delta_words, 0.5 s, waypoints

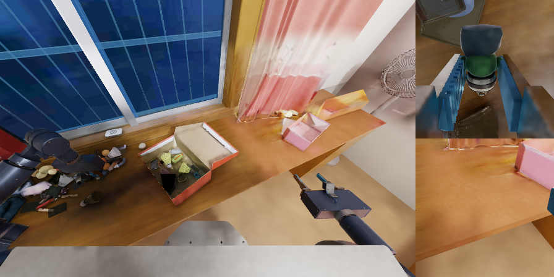R 423 524 229, -1 38 93, 100 -3 2, 91. L -564 651 290, 1 100 -1, 100 -1 8, 23. Base. Camera 716, 1 77 64, 100 -1 0

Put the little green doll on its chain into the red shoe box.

R right 0 L right 188 up 60 away 24 tipnear 5 ccw 7 tipright 8 close 23 B500500500
